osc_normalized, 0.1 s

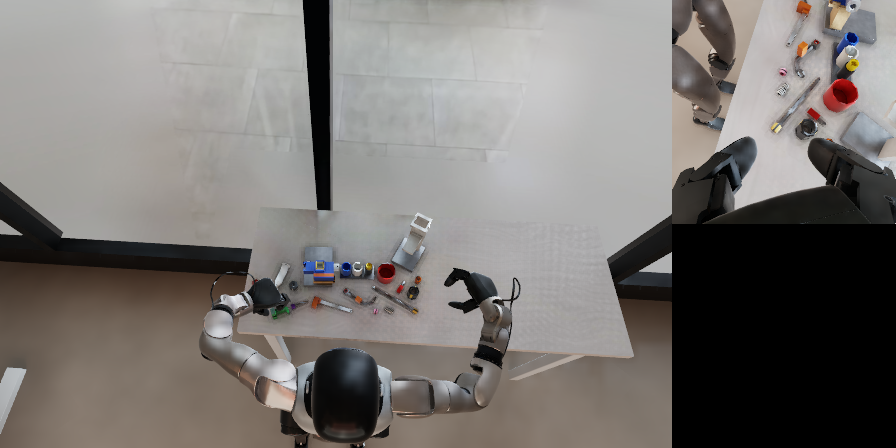R 289 -282 190, 0 64 -77, 97 19 16, 41, tips -13 58 129, -14 108 127, -47 42 59. L 252 220 57, -9 -5 -99, 44 -90 1, 24, tips 6 68 124, 7 99 130, 45 42 56. Camera -99 14 1254, 48 3 -88, 6 -100 1

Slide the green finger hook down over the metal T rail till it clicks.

[0.000, 0.000, 0.000, 0.000, 0.000, 0.000, 0.18, 0.000, 0.000, 0.000, 0.000, 0.000, 0.000, 0.000, 0.000, 0.000, -0.001, 0.000, -0.018, -0.004, 0.003, -0.020, 0.37, 0.000, 0.000, 0.000, 0.000, 0.000, 0.000, 0.000, 0.000, 0.000]
